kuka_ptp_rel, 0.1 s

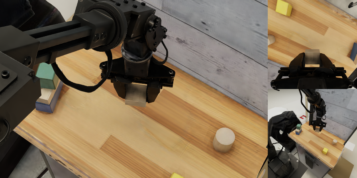R joints -1 10 27 0 52 -24, 295 -9 99, 1 -1 -100, -39 92 -1, 29. Camera 17 -176 640, 44 27 -86, 53 -85 0

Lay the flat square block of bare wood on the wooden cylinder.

PTP_REL {A1 -3.69, A2 2.45, A3 -2.83, A4 -0.01, A5 0.38, A6 -3.36}
GRIP(18.1)
